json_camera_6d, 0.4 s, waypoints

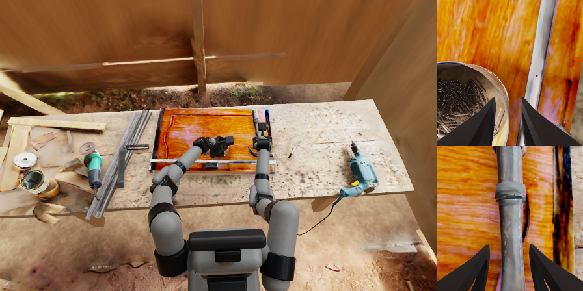R 232 -20 1392, -2 -8 100, 100 -4 2, 42. L 19 44 1338, 45 40 80, 17 84 -51, 27. Camera 1234, -1 -52 -85
{"right": {"position": [0.232, -0.020, 1.392], "rotation": [-0.039, -0.996, -0.082, 0.999, -0.041, 0.017], "gripper": 0.042}, "left": {"position": [0.019, 0.044, 1.338], "rotation": [0.879, -0.363, -0.309, 0.168, 0.842, -0.513], "gripper": 0.027}}

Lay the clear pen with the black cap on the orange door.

{"right": {"position": [0.252, -0.039, 1.350], "rotation": [0.021, -0.993, -0.117, 0.999, 0.024, -0.030], "gripper": 0.043}, "left": {"position": [-0.013, 0.030, 1.306], "rotation": [0.880, -0.363, -0.306, 0.167, 0.840, -0.516], "gripper": 0.028}}
